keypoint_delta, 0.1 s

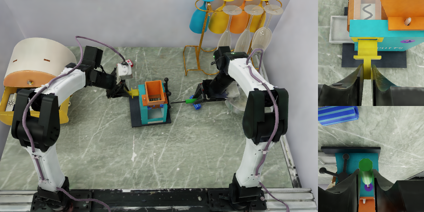R 179 849 546, -28 96 -1, 15 3 -99, 15. L -97 836 568, 83 54 13, 14 1 -99, 10. Camera 960, 3 85 52, 100 -3 0

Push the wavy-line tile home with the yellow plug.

R500500500502501485498500515 L503500501500497508503498488
